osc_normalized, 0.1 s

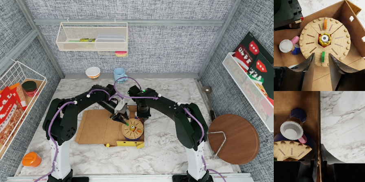R 328 -76 69, 24 -9 -97, -5 -100 8, 4. L 301 31 104, -39 -79 -48, -89 46 -3, 27. Camera -76 -17 806, 65 -2 -76, -2 -100 1

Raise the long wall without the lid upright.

[0.000, 0.000, 0.000, 0.000, 0.000, 0.000, 1.00, 0.000, 0.000, 0.000, 0.000, 0.000, 0.000, 0.34]
